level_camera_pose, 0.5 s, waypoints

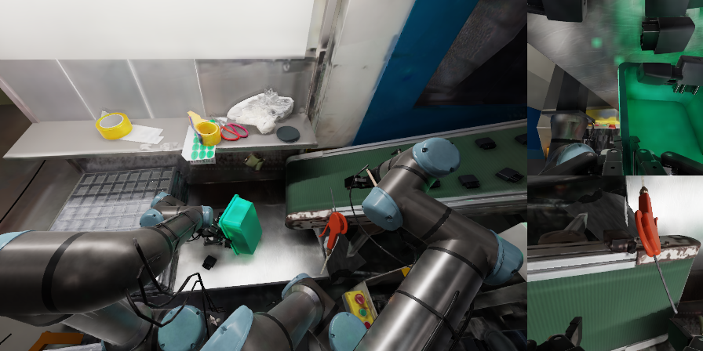R 338 527 441, 2 88 48, -100 0 4, 88. L -112 808 389, 86 43 -28, 29 4 96, 11. Camera 949, 2 74 68, 100 -3 0
R585632360502588548400500504088 L472702347586543472529504596011

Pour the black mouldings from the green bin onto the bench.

L479702344589534470530506595000
